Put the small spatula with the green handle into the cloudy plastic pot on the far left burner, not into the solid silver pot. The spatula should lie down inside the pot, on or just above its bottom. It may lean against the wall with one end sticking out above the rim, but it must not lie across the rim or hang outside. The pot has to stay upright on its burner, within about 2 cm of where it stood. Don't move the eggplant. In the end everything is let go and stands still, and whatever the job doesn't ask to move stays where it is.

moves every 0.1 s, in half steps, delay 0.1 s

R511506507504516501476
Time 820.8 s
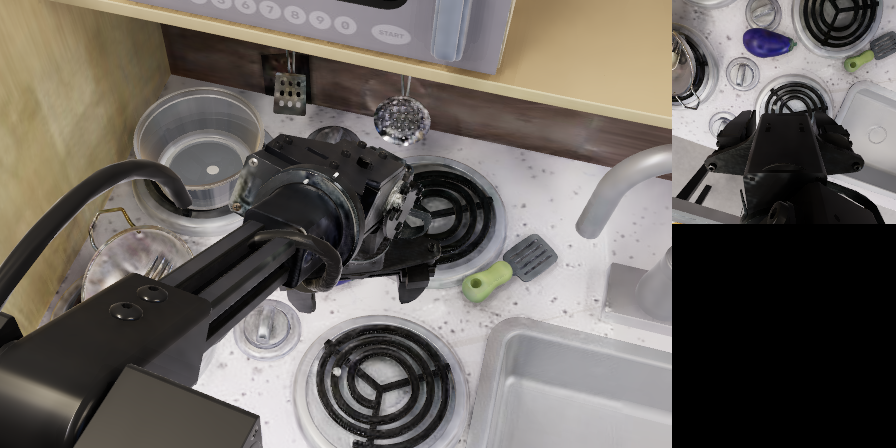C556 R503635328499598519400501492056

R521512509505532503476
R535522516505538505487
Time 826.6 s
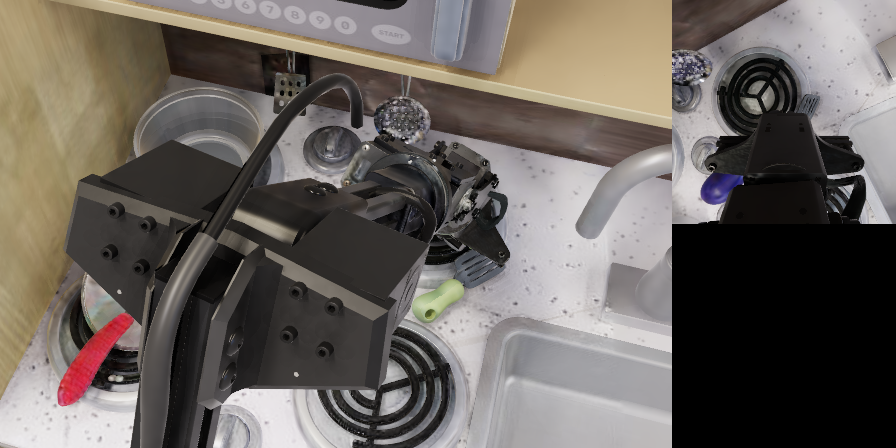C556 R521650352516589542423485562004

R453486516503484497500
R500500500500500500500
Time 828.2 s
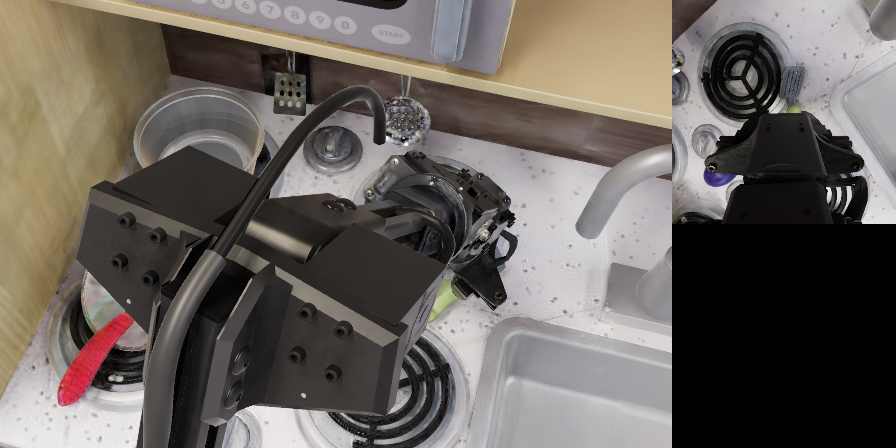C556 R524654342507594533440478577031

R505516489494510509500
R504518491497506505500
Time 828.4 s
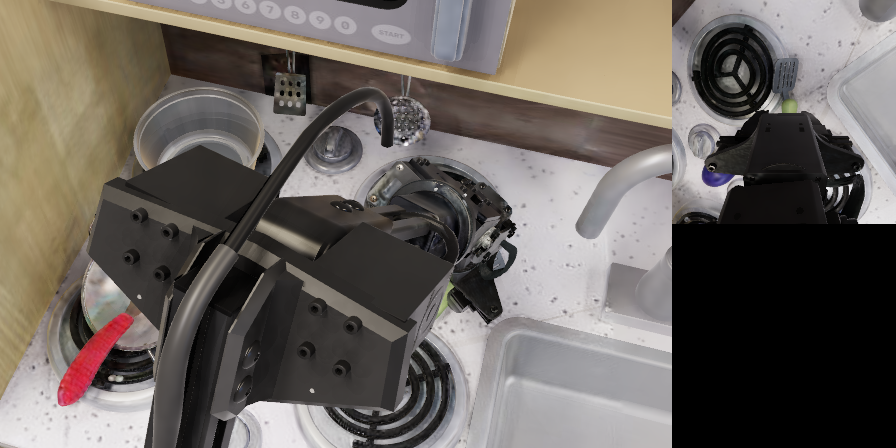C556 R523656341505595530443478579031

R506518493
R501514496
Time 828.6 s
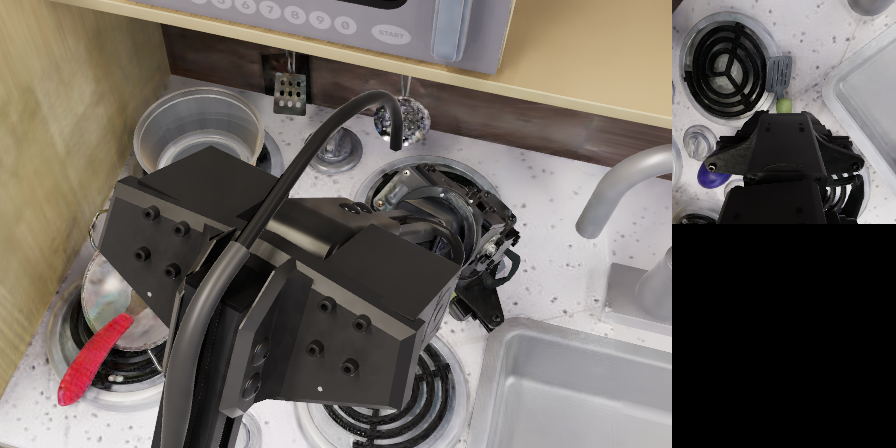C556 R524657340504595529445478580031

R502508499
R502504500
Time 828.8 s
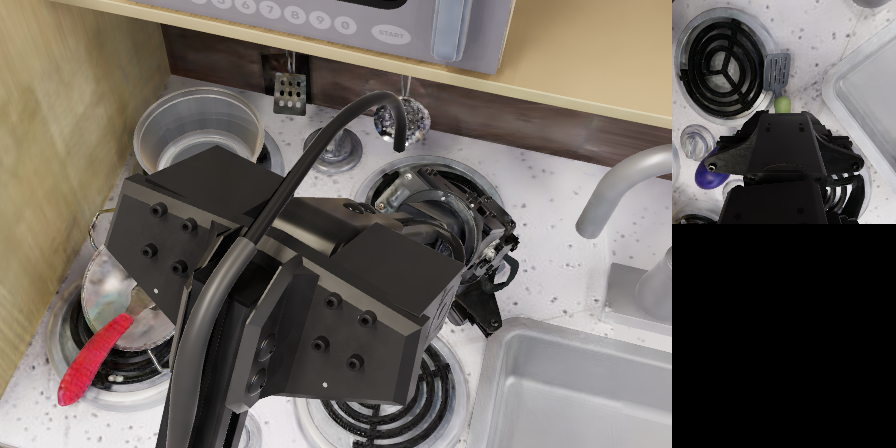C556 R523658340504596529445478580031

R502504499
R502504499
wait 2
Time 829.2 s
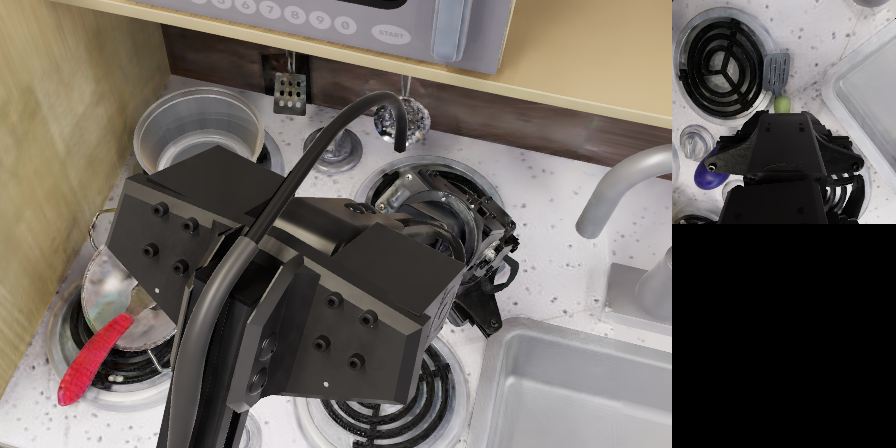C556 R524658340504596529445478580031

hold
hold
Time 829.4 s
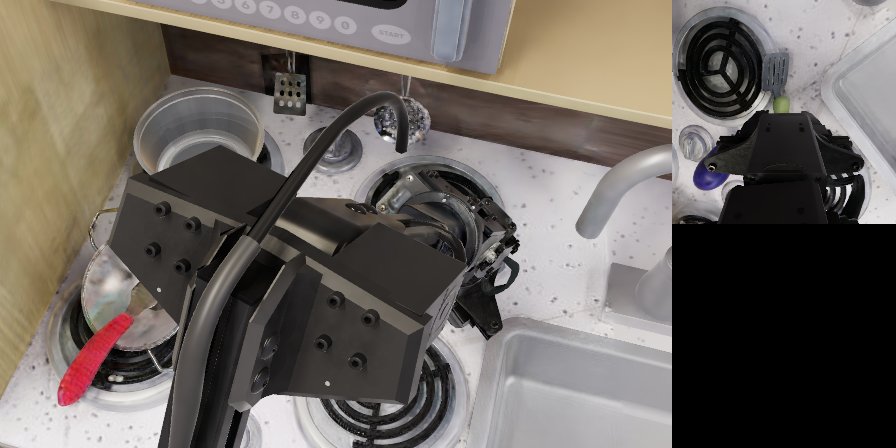C556 R524658340504596529445478580031

hold
R503506505
R506512508
R506520508
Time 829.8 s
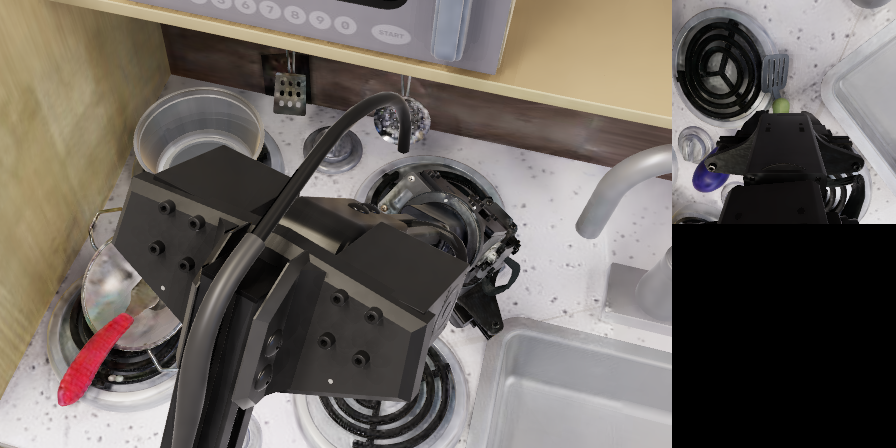C556 R524659340504596529445478580031

R504522509
R503520507
